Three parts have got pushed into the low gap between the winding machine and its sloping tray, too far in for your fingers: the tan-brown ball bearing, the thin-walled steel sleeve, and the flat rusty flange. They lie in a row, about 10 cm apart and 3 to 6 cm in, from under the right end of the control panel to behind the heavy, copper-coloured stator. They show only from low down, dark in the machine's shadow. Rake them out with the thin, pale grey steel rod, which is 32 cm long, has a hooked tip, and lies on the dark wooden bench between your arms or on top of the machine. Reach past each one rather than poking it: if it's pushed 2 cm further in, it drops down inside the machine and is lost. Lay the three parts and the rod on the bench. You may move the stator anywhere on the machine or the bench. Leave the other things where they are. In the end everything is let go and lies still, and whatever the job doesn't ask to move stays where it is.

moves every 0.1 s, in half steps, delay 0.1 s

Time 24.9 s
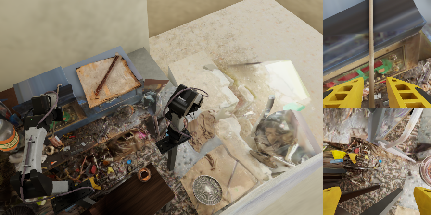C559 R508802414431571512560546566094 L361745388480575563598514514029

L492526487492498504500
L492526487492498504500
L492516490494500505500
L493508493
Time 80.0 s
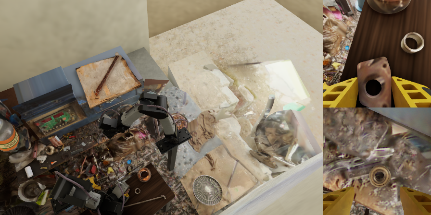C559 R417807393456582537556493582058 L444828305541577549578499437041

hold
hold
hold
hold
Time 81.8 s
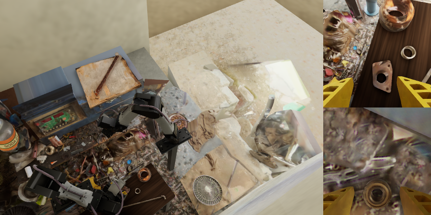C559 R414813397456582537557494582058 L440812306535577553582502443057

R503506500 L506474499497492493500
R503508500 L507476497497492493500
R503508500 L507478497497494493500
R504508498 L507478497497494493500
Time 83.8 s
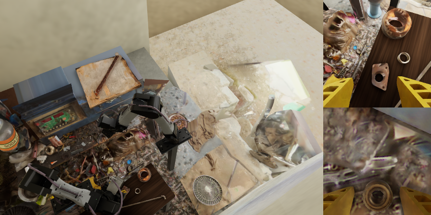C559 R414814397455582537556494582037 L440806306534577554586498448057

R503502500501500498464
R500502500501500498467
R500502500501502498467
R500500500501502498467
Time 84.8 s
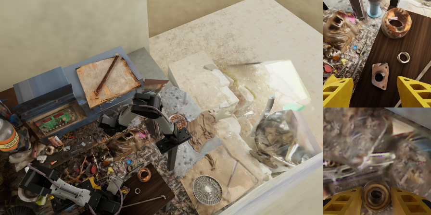C559 R418814396461584537556490582035 L440806306534577554586498448057

R542434437498496510490
R539444434497496515490
R545464436496498512490
R535478456496500509490
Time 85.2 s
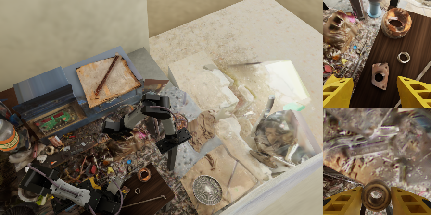C559 R427808385460585534552490585035 L440806306534577554586498448057

R533476457496502509490
R539476451496500509490
R548476438495498511490
R532476454495500511490
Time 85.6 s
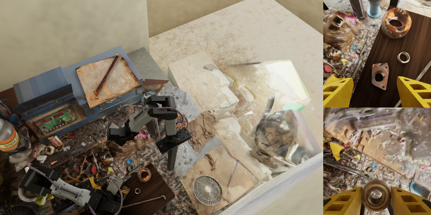C559 R435808377461586531549491587035 L440806306534577554586498448057

R533478457495502511490
R537480450495502511490
R549482437493500510490
R532482454493502510490
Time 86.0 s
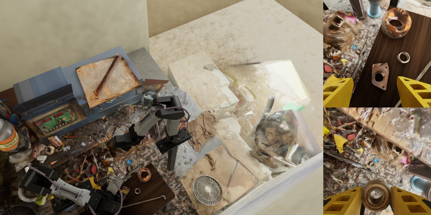C559 R443808368461587529545491589035 L440806306534577554586498448057

R529482455492504511490
R535484449493504510490
R546486434493500510490
R529486452492504511490
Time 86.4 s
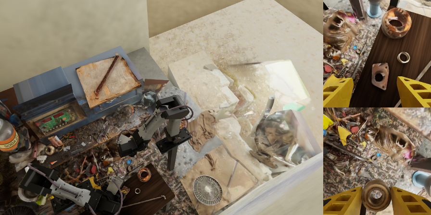C559 R451807359461588527542491590035 L440806306534577554586498448057

R527486451492506511490
R533488445490506510490
R538488431489502509490
R522486447489506512490
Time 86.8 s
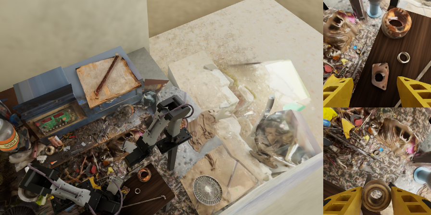C559 R459808350461589525539492592035 L440806306534577554586498448057

R518486442488506511490
R521486432489506509490
R525486415489502509490
R512484430488504511490
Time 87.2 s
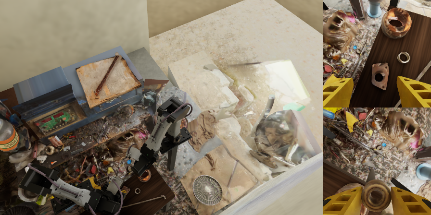C559 R465808341461589523537492592035 L440806306534577554586498448057

R513486429486506510490
R518486425487504508490
R527488409485502507490
R517488427485504507490
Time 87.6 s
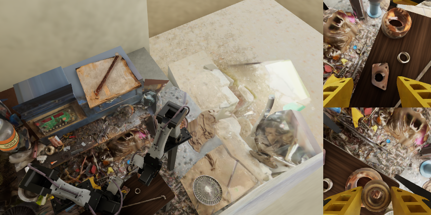C559 R470809331460589521536494593035 L440806306534577554586498448057

R520492426487504505490
R527496423486504502490
R534500409486500502490
R525498430486502502490
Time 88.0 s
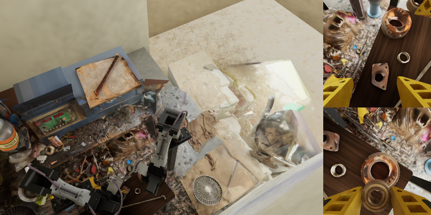C559 R475810321460589519534495594035 L440806306534577554586498448057

R521518439486504502490
R516536445487504501490
R520546443488502499490
R514542451488502499490
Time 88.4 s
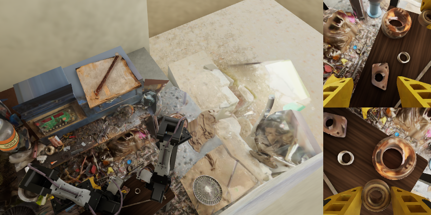C559 R479816316460590519534496594035 L440806306534577554586498448057

R509534460487502501490
R504526466489502502490
R505522472492502501490
R504518473492500501490
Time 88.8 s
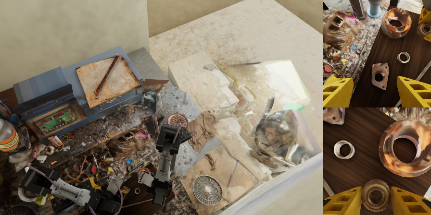C559 R480823313460590518535496594035 L440806306534577554586498448057

R502514472489500502490
R502508472489500502490
R502508480492500501490
R503510482494500501490
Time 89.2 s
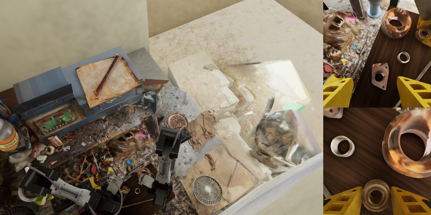C559 R480826312460590517535498594035 L440806306534577554586498448057

R503512482493500500490
R503508482492500501490
R503502482492500501490
R503498485494500501490
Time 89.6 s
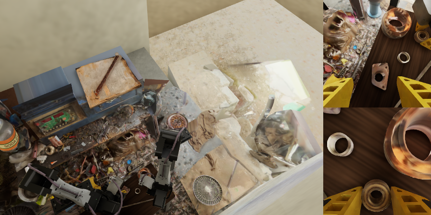C559 R480828312460590517535498594035 L440806306534577554586498448057

R502498487
R503498485494500501490
R503496482492500501490
R502496487494500501490
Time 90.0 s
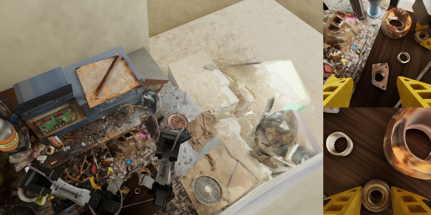C559 R480828311460590516535499594035 L440806306534577554586498448057

R500496490
R500496493
R500496493
R500496493
R499496492
R499496494
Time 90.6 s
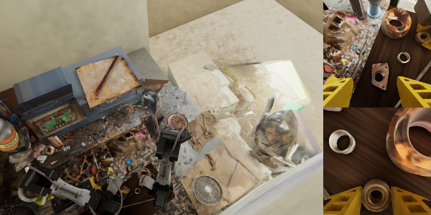C559 R480828310460590515535500594035 L440806306534577554586498448057

R500498497
hold
hold
R500498500498500499519
R500498500500500500519
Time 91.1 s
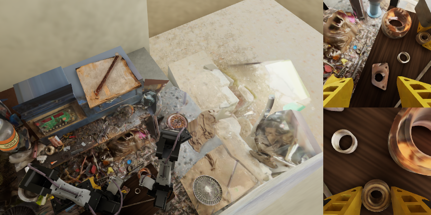C559 R480828310460590515535500594036 L440806306534577554586498448057

R498498499500500500516
hold
hold
hold
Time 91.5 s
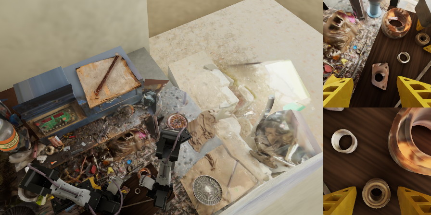C559 R480828310460590515535500594052 L440806306534577554586498448057

R498482499
R498464499
R506426499
R509398497
R522386496492500501500
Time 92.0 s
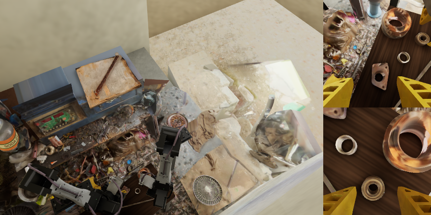C559 R481818312460590518535497594052 L440806306534577554586498448057

R532386496492500501500
R524428497492502501500
R513470492492504501500
R504496498
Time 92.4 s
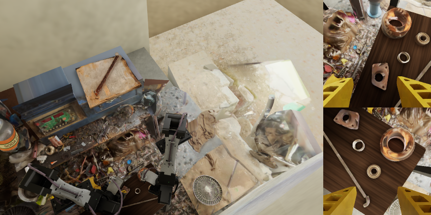C559 R484804311459590513534502594052 L440806306534577554586498448057

R503502502
R503502502
R503502502
R503502502
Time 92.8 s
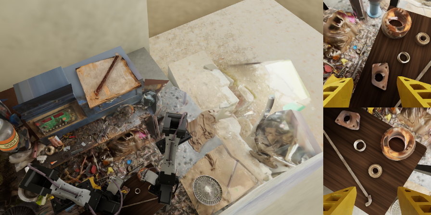C559 R485804311459590513535502594052 L440806306534577554586498448057

hold
hold
hold
hold
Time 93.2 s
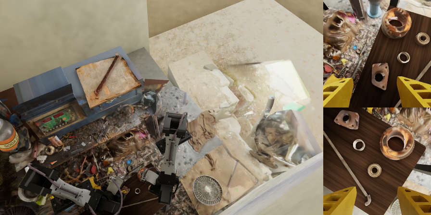C559 R485804311459590513536502593052 L440806306534577554586498448057

hold
hold
hold
hold
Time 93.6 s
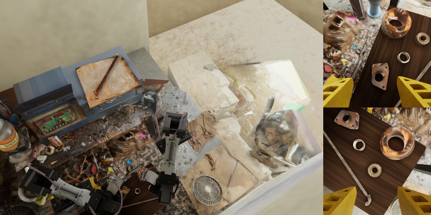C559 R485804311459590513535502593052 L440806306534577554586498448057

hold
hold
hold
hold
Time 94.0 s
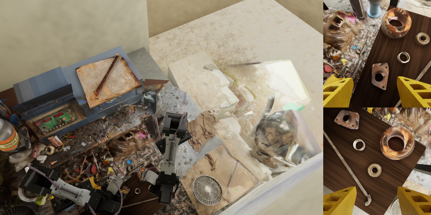C559 R485804311459590513535502593052 L440806306534577554586498448057

hold
hold
hold
hold
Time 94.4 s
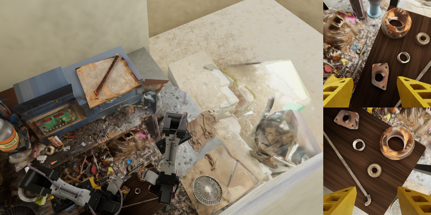C559 R485804311459590514535502593052 L440806306534577554586498448057

done
